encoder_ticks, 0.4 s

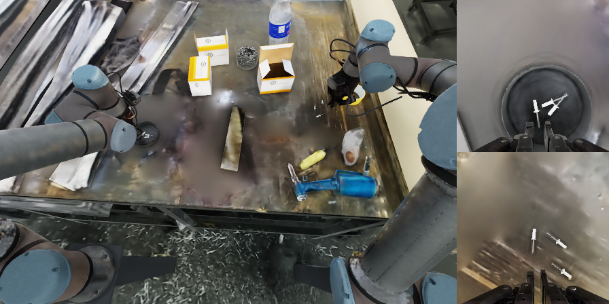R joints 84 -61 96 -124 -90 54, 639 -373 48, 0 0 -100, 86 51 0, 10. L joints 68 -79 125 -137 -90 -167, 471 395 32, 0 0 -100, -56 -83 0, 16. Camera 65 -6 757, 43 5 -90, 5 -100 -3
3005,1351,3135,636,1029,2664,10,2823,1152,3471,492,1020,151,16

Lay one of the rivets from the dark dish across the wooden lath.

3005,1351,3135,636,1029,2664,10,2823,1173,3480,462,1020,143,9
